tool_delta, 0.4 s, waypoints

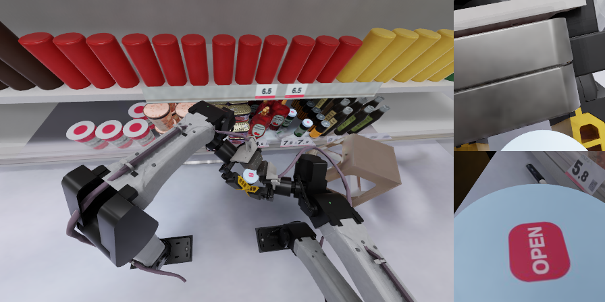R 86 421 123, -90 35 26, 28 1 96, 44. L 93 369 124, 76 42 -50, -55 -1 -84, 72. Camera 572, 3 87 48, 100 -4 0

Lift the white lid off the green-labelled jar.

R500501499499500500489 L500500500499500499462
